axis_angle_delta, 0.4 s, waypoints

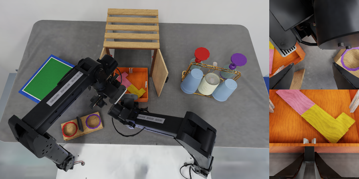R 287 26 27, 67 0 -74, 0 -100 0, 12. L 261 112 162, -5 -14 -99, -83 55 -4, 57. Camera 1 1 855, 40 0 -92, 2 -100 1

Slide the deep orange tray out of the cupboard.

right position: -5.7 -0.4 0.0; rotation: -0.48 0.03 -0.88 0.9; gripper: 0.0
left position: 3.0 -3.6 -6.2; rotation: 0.04 0.20 -0.98 7.9; gripper: 5.7
